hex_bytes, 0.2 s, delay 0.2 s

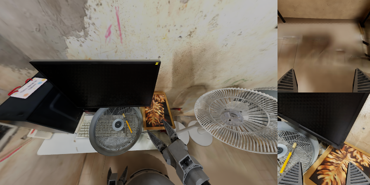R 112 456 97, -33 52 79, 83 -24 51, 91. L -128 846 -129, -5 87 48, 100 2 6, 119. Base. Camera 665, 3 81 58, 100 -3 0

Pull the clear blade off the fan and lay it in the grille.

716A2664176182871318A800800800800800800011800800800
